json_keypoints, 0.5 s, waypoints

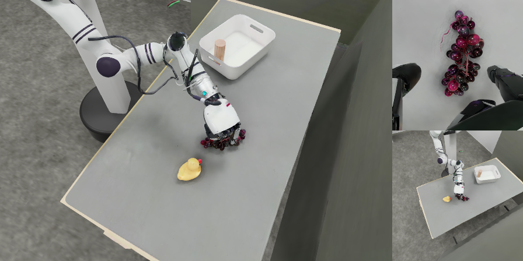R 307 -454 87, 16 -2 -99, -9 -100 1, 84, tips 19 13 151, 19 124 159, -2 74 89, -21 74 81, -41 76 77. Camera 13 -780 816, 25 44 -86, 86 -50 0
{"arm": {"points": [287.7, -451.1, 205.6, 311.9, -401.6, 87.0, 303.0, -505.4, 87.6], "thumb": [18.6, 13.1, 150.6], "index": [18.5, 123.6, 158.6], "middle": [-2.2, 73.6, 89.5], "ring": [-21.3, 73.9, 80.8], "little": [-40.6, 75.8, 76.5]}}

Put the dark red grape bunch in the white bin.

{"arm": {"points": [280.3, -462.8, 203.5, 307.2, -411.4, 85.1, 294.1, -519.6, 85.4], "thumb": [18.5, 13.3, 150.7]}}
